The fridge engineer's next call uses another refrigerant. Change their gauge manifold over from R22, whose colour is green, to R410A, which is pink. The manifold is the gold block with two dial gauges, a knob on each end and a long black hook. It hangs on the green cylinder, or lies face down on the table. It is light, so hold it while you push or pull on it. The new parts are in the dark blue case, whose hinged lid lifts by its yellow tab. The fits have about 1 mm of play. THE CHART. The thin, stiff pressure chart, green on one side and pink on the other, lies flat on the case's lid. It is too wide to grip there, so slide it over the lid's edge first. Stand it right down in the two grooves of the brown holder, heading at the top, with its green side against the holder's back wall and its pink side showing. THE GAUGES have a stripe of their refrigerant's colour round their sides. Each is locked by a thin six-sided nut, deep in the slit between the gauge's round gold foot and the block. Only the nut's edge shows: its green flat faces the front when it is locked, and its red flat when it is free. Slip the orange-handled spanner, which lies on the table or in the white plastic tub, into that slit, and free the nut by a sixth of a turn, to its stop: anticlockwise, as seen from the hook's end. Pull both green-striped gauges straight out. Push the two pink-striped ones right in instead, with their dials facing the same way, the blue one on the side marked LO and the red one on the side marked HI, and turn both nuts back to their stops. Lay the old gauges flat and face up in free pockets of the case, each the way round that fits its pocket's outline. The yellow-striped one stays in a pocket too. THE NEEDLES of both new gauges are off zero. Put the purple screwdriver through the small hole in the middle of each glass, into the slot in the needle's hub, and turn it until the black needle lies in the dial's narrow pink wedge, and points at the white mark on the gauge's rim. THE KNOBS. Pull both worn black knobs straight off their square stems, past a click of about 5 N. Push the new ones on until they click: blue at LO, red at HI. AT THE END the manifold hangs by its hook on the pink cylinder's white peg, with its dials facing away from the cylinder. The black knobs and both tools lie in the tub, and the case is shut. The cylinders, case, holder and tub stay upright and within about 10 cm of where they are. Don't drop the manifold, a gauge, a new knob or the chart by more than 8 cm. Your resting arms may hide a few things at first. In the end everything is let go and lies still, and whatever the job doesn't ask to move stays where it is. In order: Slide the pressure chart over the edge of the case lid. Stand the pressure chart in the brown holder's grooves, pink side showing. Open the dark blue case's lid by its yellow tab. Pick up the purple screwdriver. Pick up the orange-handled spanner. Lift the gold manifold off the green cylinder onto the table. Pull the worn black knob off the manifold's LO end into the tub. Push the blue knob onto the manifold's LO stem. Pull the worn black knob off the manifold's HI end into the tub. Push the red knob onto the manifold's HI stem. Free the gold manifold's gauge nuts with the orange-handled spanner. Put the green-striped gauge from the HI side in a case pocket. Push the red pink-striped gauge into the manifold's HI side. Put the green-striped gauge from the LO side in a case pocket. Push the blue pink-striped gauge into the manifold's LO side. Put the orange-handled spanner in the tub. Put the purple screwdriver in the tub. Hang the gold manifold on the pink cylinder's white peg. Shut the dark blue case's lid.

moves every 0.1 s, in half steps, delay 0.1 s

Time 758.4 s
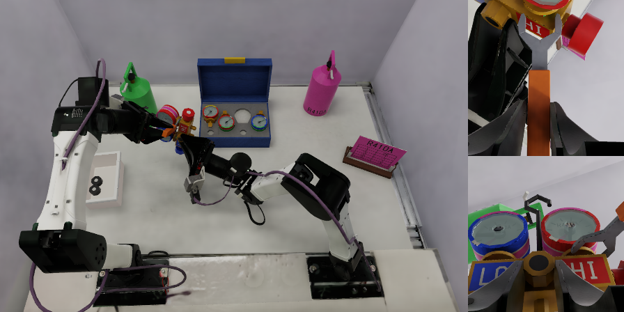C559 R460679374408476531528404509022 L455658369557566549537426557016

L503512512
L501510512
L499508510
L500504506
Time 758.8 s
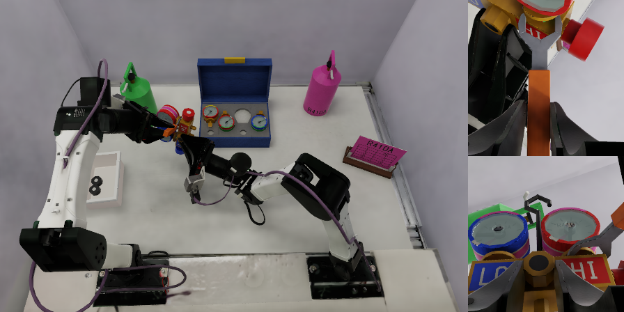C559 R460679374408476531528404509022 L455659371557566549537426556016

hold
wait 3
L502504504496502502490
L504506508
L505506510496504502490
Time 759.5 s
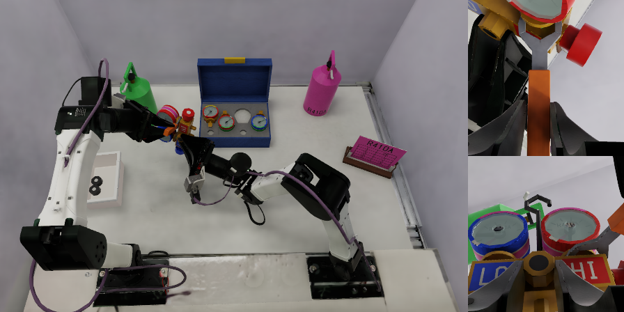C559 R459679374408476531528404510022 L456660372557566549537426556016

L503502510
L504500508
L504498506
L504500506
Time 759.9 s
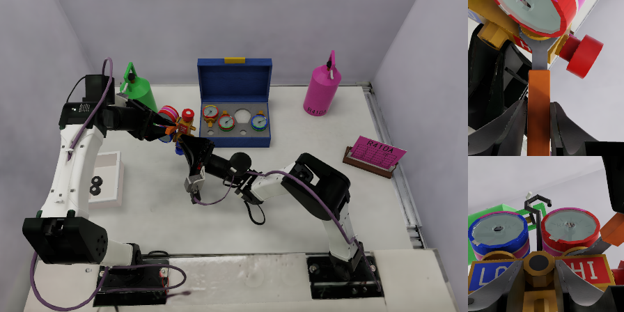C559 R459679374408477531527404510022 L456661374557567548538427557016

R500496498 L504502506
R500496498 L502502504
R500496498
R500496496
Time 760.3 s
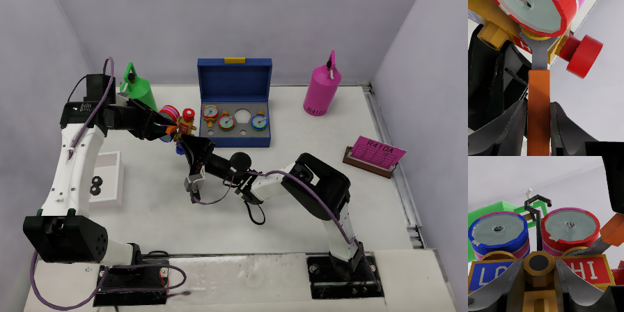C559 R460680375408477532527404510022 L456662374557567548538427557016

R500496498
R500496498
R500496498
R500496496
R498496496
R498496496
R498496496
R498496496
R498496496
R498496496
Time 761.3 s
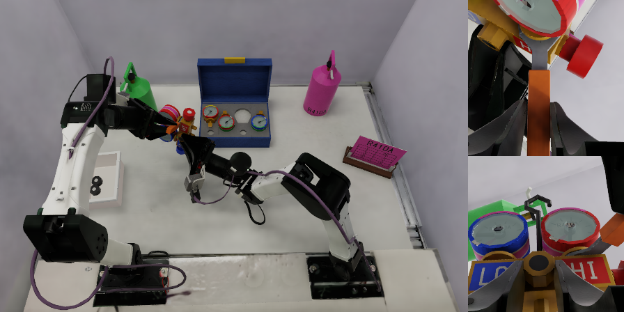C559 R460680375408477533527404510022 L456662375557567547538427556016

R498494492480494507490
R497492490457488514490
R499484486441484519490
R499476484433482522490 L500496498
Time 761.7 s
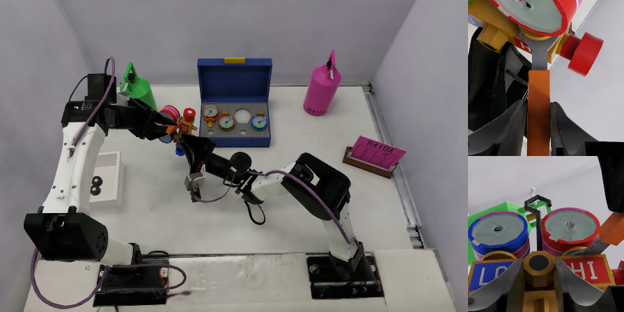C559 R460680375408477532530406519022 L456662375557567547539427557016

R501472484431482522490 L500494496
R503472484429482522490 L500494496
R503472484427482524490 L500496496
R503472486427482524490 L500496496
